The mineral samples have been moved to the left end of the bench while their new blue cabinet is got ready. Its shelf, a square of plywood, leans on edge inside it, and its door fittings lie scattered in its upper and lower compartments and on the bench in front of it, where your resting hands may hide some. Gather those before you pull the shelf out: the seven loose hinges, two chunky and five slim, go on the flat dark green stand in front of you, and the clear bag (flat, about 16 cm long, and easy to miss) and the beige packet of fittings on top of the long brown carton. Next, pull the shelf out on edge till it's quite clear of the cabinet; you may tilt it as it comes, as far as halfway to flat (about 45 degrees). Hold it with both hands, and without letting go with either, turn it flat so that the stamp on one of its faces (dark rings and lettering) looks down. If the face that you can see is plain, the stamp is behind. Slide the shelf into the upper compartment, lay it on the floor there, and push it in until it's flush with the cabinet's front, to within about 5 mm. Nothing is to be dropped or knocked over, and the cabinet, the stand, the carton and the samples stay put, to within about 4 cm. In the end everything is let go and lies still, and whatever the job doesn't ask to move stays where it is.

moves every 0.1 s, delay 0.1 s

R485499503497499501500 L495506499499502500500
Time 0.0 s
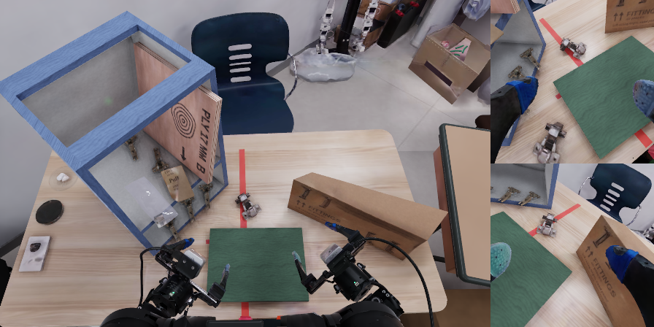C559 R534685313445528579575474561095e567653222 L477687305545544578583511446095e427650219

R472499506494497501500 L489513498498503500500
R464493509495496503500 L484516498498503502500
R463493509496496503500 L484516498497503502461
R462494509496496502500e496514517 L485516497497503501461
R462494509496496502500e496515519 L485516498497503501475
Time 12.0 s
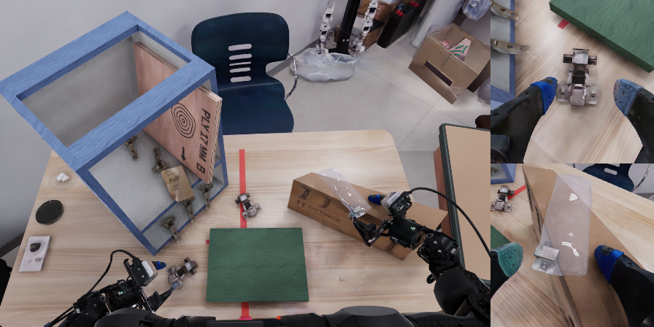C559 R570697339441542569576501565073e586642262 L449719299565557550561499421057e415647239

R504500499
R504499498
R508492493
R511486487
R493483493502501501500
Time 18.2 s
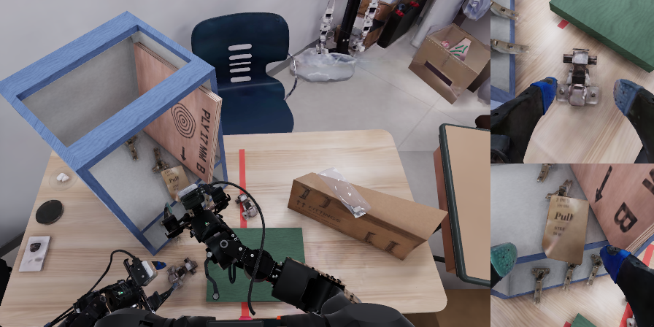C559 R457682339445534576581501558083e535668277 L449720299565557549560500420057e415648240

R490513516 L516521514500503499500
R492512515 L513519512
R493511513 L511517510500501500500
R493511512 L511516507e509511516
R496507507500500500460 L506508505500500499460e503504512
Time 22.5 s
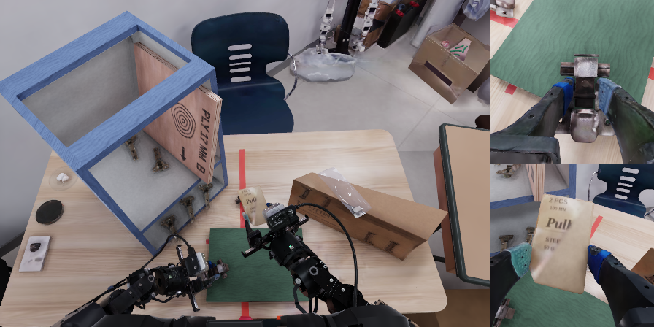C559 R504678327451533581586502551052e572661252 L481721301576558530537499407022e419656250

R525499498 L522499498501506500490e505505511
R530498498 L527501497500507501490e508507514
R539499500501502500490 L534499498500508501490
R526499500 L525498500501505500490
R527501500 L523499499501505500490
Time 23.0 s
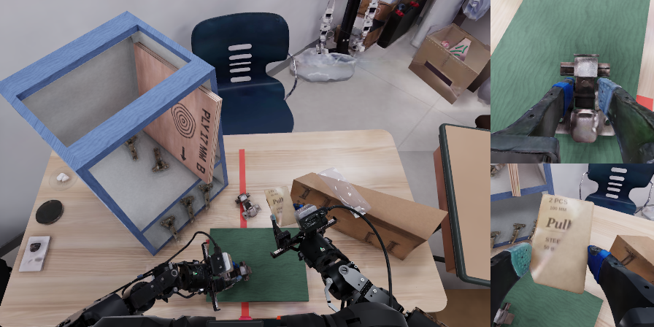C559 R519678327452531582587503550052e582650247 L495720301579557521527499404022e424660255

R533501500 L527502497500506501490
R541503502501502498490 L535501497500507500490
R528504502e507485495 L523501498500505500490
R528504502 L521503499500505501490e511504515
R535502502501502500490 L524507498500506502490e515505517
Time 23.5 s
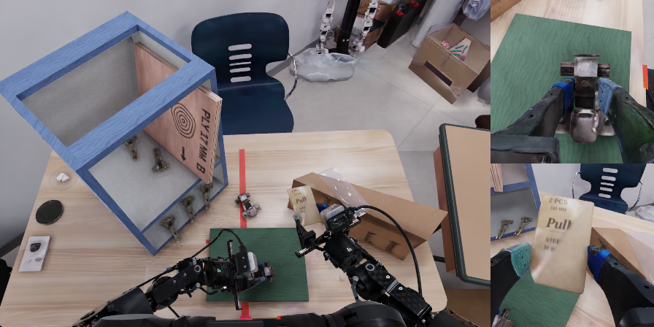C559 R532677327452530582587503549052e588640245 L510719299582556514517499401022e432665260

R543504504501503499490 L532504498501506501490
R529505502 L522502499501504501490
R529504503 L513506500500503501490
R534503503500502500490 L510510501
R543504505500503499490 L513512499500502502490
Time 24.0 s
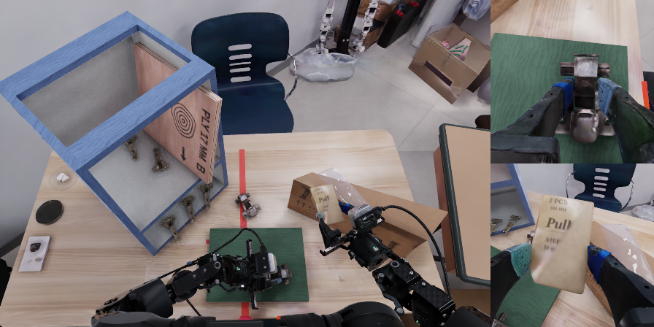C559 R547678329453529583588504548052e591632246 L520722299582557508510499401022e439668265

R530504503 L511506499
R530504504501502499490 L504504501
R535504504501502500490 L499504502
R543505505501504499490 L498505501
R530501505501503499490 L499503501
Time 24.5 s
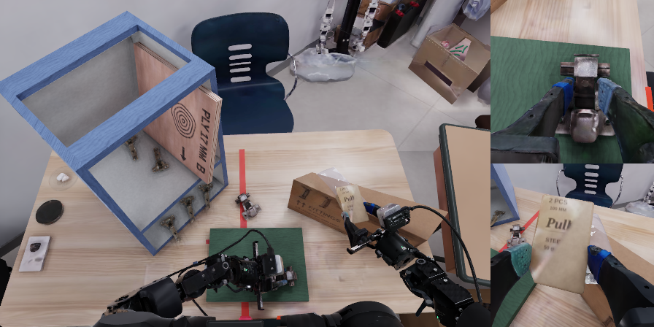C559 R562681330455530584589505546052e591629247 L524724298582557506509499400022e443669266

R529503505501503499490 L499501501501501500520
R534506505501503500490e497514499 L500500501501501500520
R542507507501505500490 L499501501501500501517
R530505505501504500490 L499502500
R528509504500504499490 L498501500
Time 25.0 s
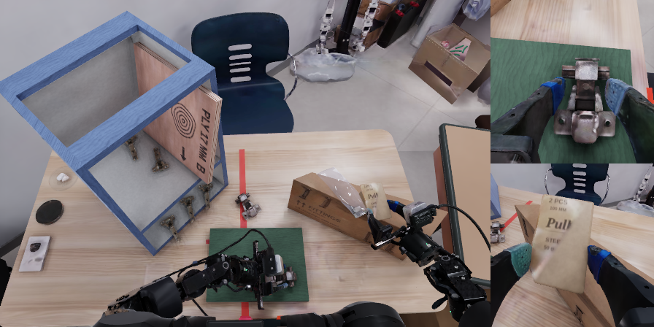C559 R577683333458529586590504542052e590634247 L524724299582556507508499400040e443669267

R530516503500504499490 L497501500
R536520504499506499490 L497500499
R525512503500505500490
R516515503499504498490 L494491500
R511525501497503497490e494513512 L489483500
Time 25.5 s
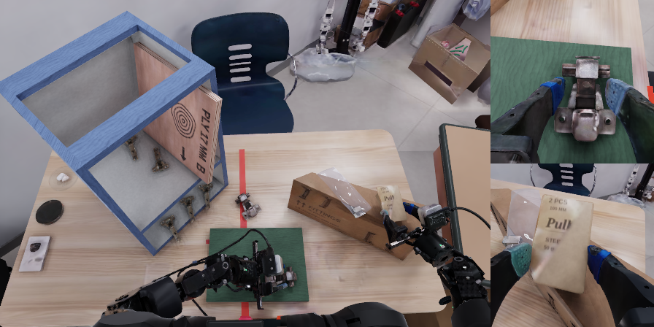C559 R589690335463532587592502538052e587642250 L523723299582557507508500400041e442669266

R507522500498503499490e496509511 L489484501500493500500
R504510500 L493490502500486499500
R503502501501501500520 L492494500499482499500
R503499501501501500520 L489495503499480499500
R502500501500501500517 L485496505500480500500
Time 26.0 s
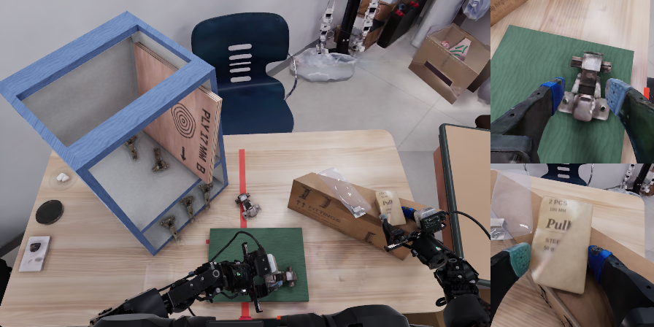C559 R590697335465535587593501537061e586645254 L519719300579557522527500404041e436668260

R502501500 L484497505500480500500
R502500499 L481498506499480500500
R501498499 L480499507499480499500
R502489496e509481498 L477500509500480500500
R503481492e513470495 L476500509500480500500
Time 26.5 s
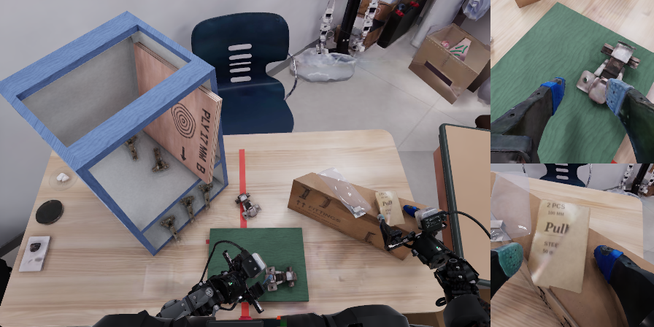C559 R591696335467534588594501535071e586644253 L510718303566558548559500419041e434668250

R486481496501496497500 L478499509500482499500
R469486501503495497500 L479499508499484499500
R465487504504494499500 L481500507499486500500
R465491505501495498485 L482500507500487500500
R464495506500496497485 L483500507500487499500
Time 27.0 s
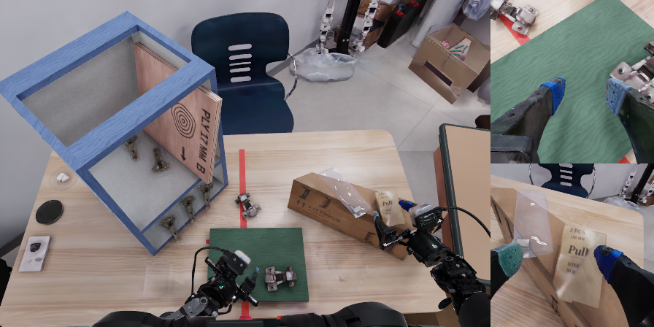C559 R583688335465532588592495539068e591634252 L499719307549558565579500439041e434667243

R459498506498495498491 L481500508500487499500
R472499503498496499500 L488499506500491500500
R473499504498496499500 L487499506500491500500
R468502506497497497500 L485499507500489499500
R460501507497496497500 L480501507500487500500
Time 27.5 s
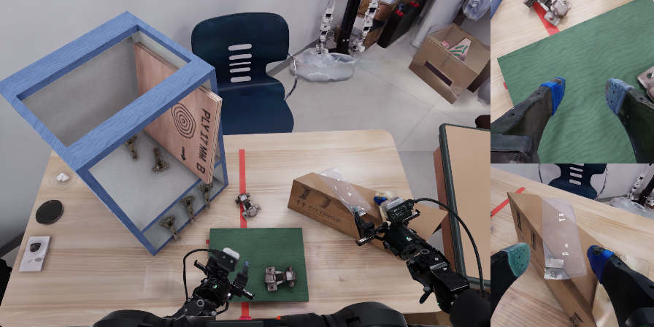C559 R569687337462536585590492543057e591633252 L491719310537558573589500455041e434667240

R471501503498497499500 L487500505500491499500
R472502504497497500500 L486501505500491499500
R468508505495497498500 L482501507500488500500
R459507506495496499500 L479501508500487500500
R472504504497498499500 L486501505499491500500e509502490
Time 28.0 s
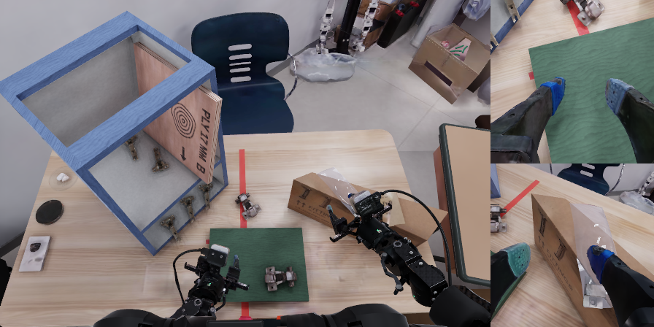C559 R553691339460544580587491548057e589639253 L484719313524557579596499472041e436667238

R473505505497498499500 L484502505499491500500e511502489
R469511505495498498500 L482502506499488499500
R461511506494497499500 L477503507500486500500
R474506504496498500500 L485502505500491500500
R475506505496498500500 L484502504499491500500
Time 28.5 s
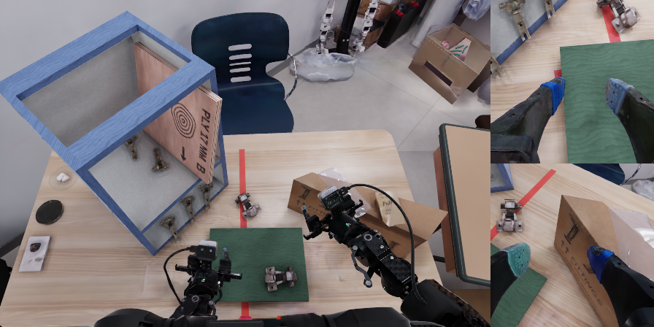C559 R539695341459552575585492552057e584648257 L476719316509557582599499489041e440668234

R471513506494498498500 L480502506499488500500e515503492
R464516507493497499500 L477502508500486501500e519504491
R478511505495498498500 L484503503499491500500
R481512506495499498500 L483503503499491500500
R477518507494499498500e478517514 L479503505499488500500
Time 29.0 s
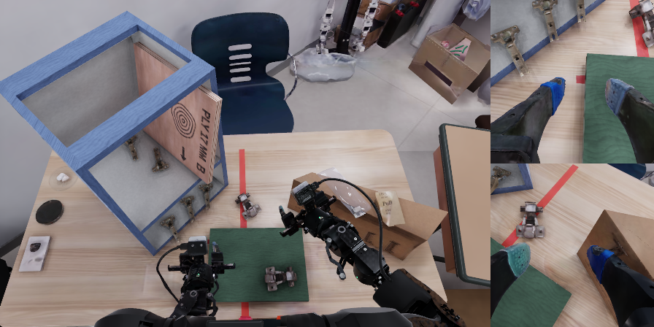C559 R525700343458559568583494556057e576656263 L468719319495556583600499506041e446669232

R468521507493498498500e472519517 L476503507499487500500e518504498
R479515504494499499500 L484501506500491500500e518503496
R481514505495499499500 L483501505500490500500
R479520507493499497500 L480504504498489500500
R471522507492498498500 L477503506499488500500
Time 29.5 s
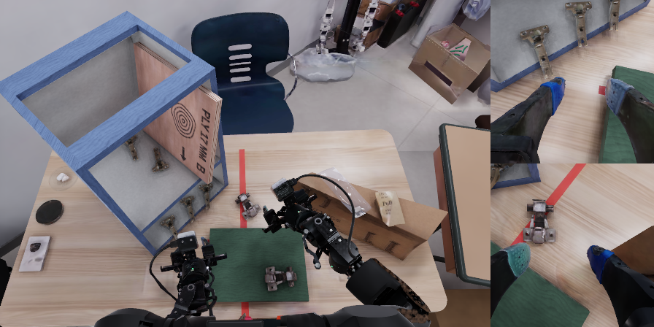C559 R514709346459567562582497558057e566662270 L459720322481557580597499524041e452671232

R480515505495498499500 L483500506500491500500e512503503
R487514504496499498500 L487501504500492500500e513503502
R488514504496499498500 L487502503500492499500
R486513503496499499500 L487501504500493500500
R490510503496499499500 L489500503500494500500
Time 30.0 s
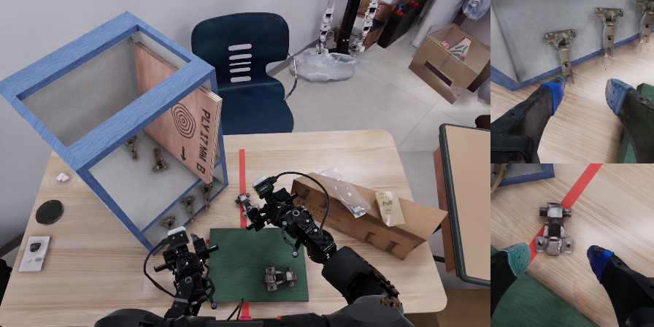C559 R504716348459573555580500560057e557664276 L452721324470557576593499538041e456672234

R493509502497500499500 L492500503500496500500
R494507502498500499500 L492501502499496500500
R494506501 L492501502500496500500
R495506501498499499500 L494501501500496500500e508501501
R494506501 L494501501500496500500e508501501
